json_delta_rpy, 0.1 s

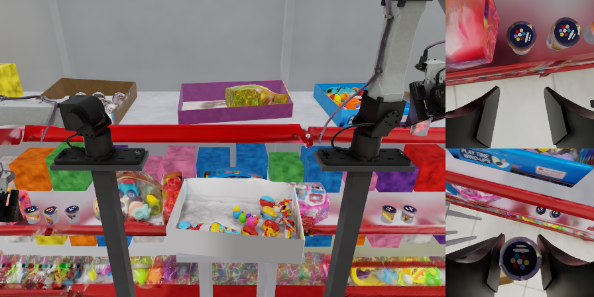R 153 -506 435, 77 20 -60, 25 -97 0, 45. L 179 721 85, 79 -10 -61, -13 -99 -1, 60. Camera -697 13 763, 90 1 -44, 1 -100 0

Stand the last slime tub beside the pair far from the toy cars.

{"right": {"position": {"x": -3.8, "y": -7.3, "z": -11.9}, "rotation": {"roll": 0.1, "pitch": -0.1, "yaw": -0.3}, "grip": 0.39}}
